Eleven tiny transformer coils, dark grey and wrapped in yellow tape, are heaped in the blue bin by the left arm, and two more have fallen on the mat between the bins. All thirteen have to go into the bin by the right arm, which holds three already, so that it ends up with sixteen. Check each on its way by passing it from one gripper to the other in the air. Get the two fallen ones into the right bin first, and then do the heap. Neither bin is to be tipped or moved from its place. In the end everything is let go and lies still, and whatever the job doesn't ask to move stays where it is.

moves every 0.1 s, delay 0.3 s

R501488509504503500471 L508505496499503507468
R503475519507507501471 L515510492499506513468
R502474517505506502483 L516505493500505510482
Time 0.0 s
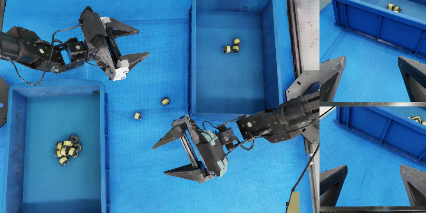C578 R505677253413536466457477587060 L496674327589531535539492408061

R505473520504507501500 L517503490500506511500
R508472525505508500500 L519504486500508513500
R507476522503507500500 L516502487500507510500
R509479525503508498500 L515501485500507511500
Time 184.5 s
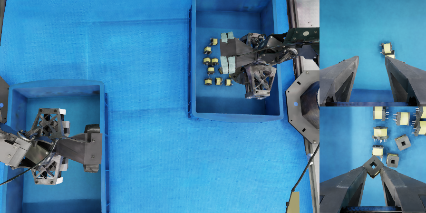C578 R558687308479598499500501600013 L449677262505599509502509400030

R508518501501499496490 L485517496496496502500
R505514499 L486517497498498502500
R504511499 L487515497
R505510499 L488513496499500502500
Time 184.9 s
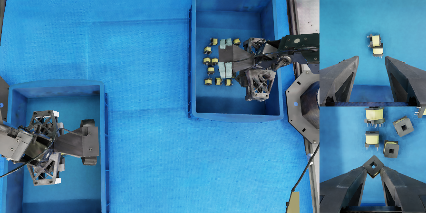C578 R562693309485599500502500600013 L446681260502600502510502401030

R505510498 L488513497
R505509499 L489513498499500502500
R504509499 L489513498
R505509499 L488513498500499503500
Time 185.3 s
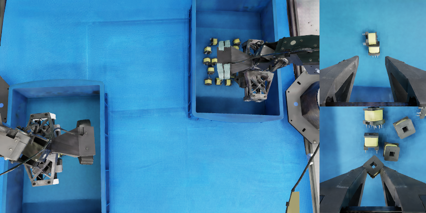C578 R562695309485599501502500600013 L444684259502600500512500401030

R505508498 L489511499
R505506499 L491508500
R505506498 L493507500
R505505499 L494506500
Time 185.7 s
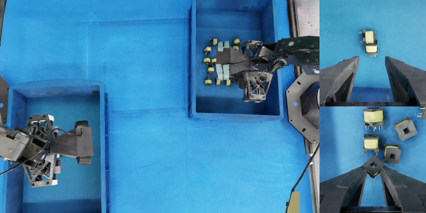C578 R562697309485599501502500600013 L442686258502600499513498401030

R505505498 L493506501
R504504499 L494506501
R502502499 L495505500
L496503500
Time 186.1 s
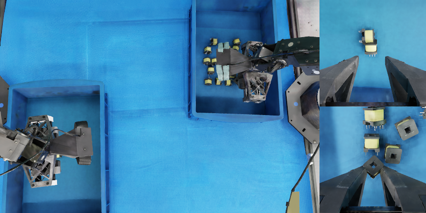C578 R562697308486599500502500600013 L442687258501600499513499401030

L498502500
hold
hold
hold
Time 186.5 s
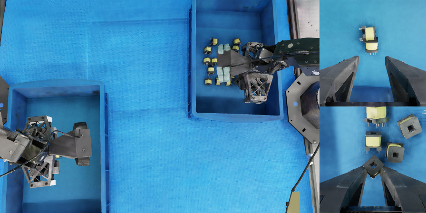C578 R563698308486599500501500600013 L441688258500600499513499401030

hold
R500500500500500500514 L500503501500501500500
R501501500500500500510 L500506501500502500500
R500500500500500500507 L501507501500503500500
L500505501
L501505501
L500506501
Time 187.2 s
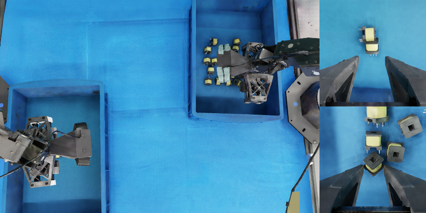C578 R563698308486599500501500600023 L441690258500600499511499401030

L501508501
L500506500
R500498501 L500506501
R500495500 L501506501
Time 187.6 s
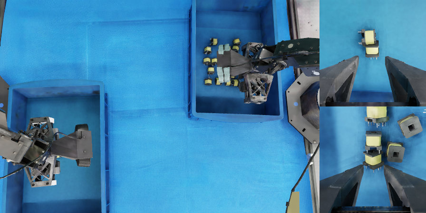C578 R563698308486599500501500600023 L440692258500600499511500401030

R499493501 L500508501
R498493501 L500506500
R497493501 L501506500
R496491502 L500507500
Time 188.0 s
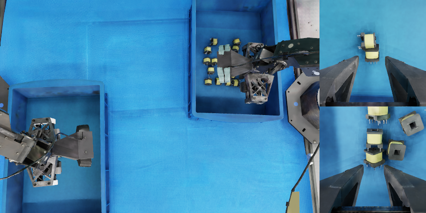C578 R564698308488599500500500600023 L441694258500600500511500401030

R495490502 L500508501
R495491502 L500506500
R494493502 L500503501
R494495503
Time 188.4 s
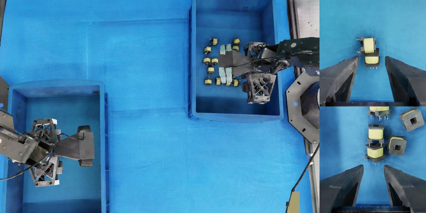C578 R564696307488599500500500600023 L441697258500600500511500401030

R494495503
R494496503
R494496503
R495497502
